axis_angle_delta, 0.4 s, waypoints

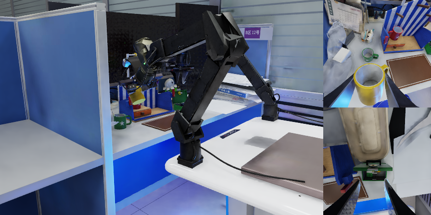R 444 -199 145, 11 -3 -99, -25 -97 0, 43. L 310 236 172, 73 -23 -64, -23 -97 8, 52. Camera -442 910 365, 65 -71 -25, -74 -68 0

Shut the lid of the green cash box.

right position: 0.0 0.0 0.1; rotation: 0.59 -0.72 0.35 0.5; gripper: 4.4
left position: -0.3 1.6 0.1; rotation: 0.82 -0.19 -0.54 3.9; gripper: 3.9
